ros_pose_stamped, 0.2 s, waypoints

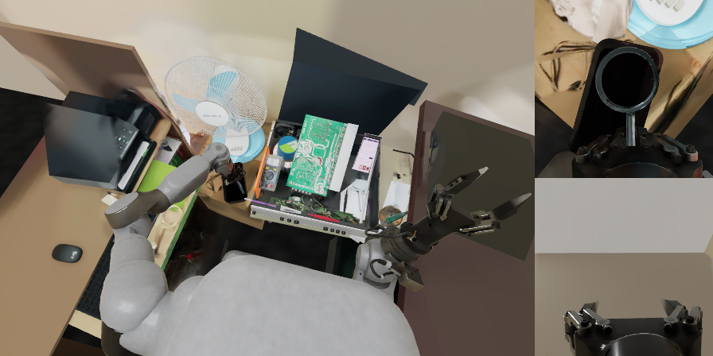R 333 -345 620, 43 -33 84, -18 -94 -28, 88. L 496 223 -142, 6 -16 -99, 63 -76 16, 12. Camera 100 -7 1028, 36 8 -93, 23 -97 0
right_pose: {position: {x: 0.3334, y: -0.3445, z: 0.6201}, orientation: {x: 0.235, y: -0.161, z: 0.957, w: 0.053}}
right_gripper: {position: 0.0878}
left_pose: {position: {x: 0.4965, y: 0.2231, z: -0.1420}, orientation: {x: 0.937, y: 0.338, z: 0.001, w: 0.085}}
left_gripper: {position: 0.0117}

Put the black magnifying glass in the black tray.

right_pose: {position: {x: 0.3335, y: -0.3446, z: 0.6201}, orientation: {x: 0.236, y: -0.160, z: 0.957, w: 0.053}}
left_pose: {position: {x: 0.4973, y: 0.2234, z: -0.1535}, orientation: {x: 0.937, y: 0.338, z: 0.001, w: 0.084}}
left_gripper: {position: 0.0000}
